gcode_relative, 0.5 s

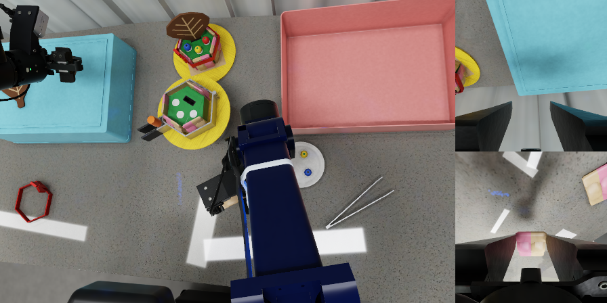R 330 -98 75, -27 40 -87, -89 -46 7, 38. L 575 237 186, 48 -5 -87, 12 99 1, 44. Camera 322 -210 726, 13 21 -97, 3 -98 -21

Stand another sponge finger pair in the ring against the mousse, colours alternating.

T1 G91 G1 X10.8 Y14.0 Z78.1 A-11.4 B17.8 C-47.5 S0.0
T2 G91 G1 X0.0 Y0.0 Z0.0 A0.0 B0.0 C0.0 S43.7
